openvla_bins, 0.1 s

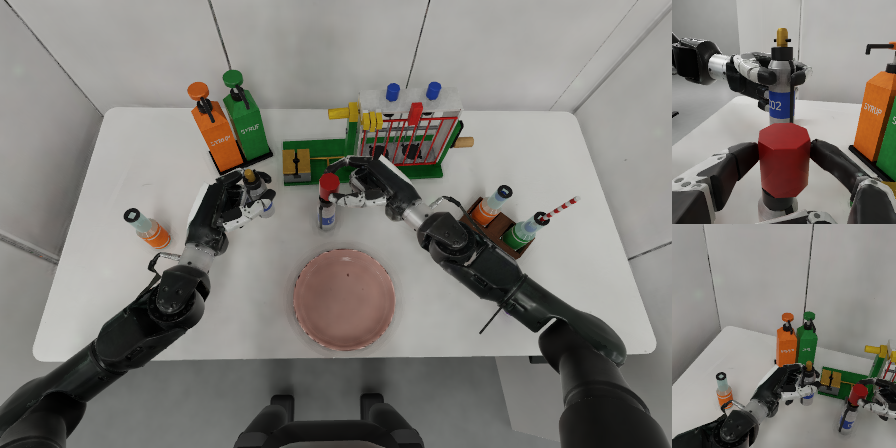R -9 -70 641, -98 18 -1, -17 -91 38, 34, tips 5 121 184, 7 178 178, 0 118 110, -25 125 117, -49 124 113. L -114 -63 606, 94 -32 14, -35 -86 38, 15, tips 3 134 186, 4 165 183, 10 119 114, 34 124 118, 58 125 113. Camera 717, 3 -40 -92

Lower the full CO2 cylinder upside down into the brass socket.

128 129 129 128 128 128 0 128 128 128 128 128 128 128 128 128 128 128 128 128 128 128 128 128 128 128 128 128 0 128 128 128 128 128 128 128 128 128 128 128 128 128 128 128
